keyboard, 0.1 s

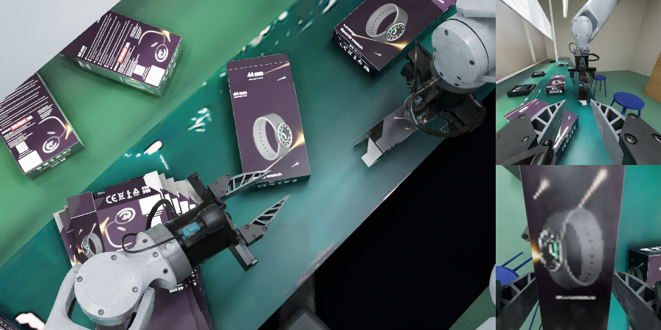R 280 939 334, 0 100 0, -58 0 82, 71. L 34 843 185, 80 20 57, 58 0 -81, 39. Camera 983, 0 97 25, 100 0 0

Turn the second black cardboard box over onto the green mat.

R> x41 L> d5 f3 w3 x5
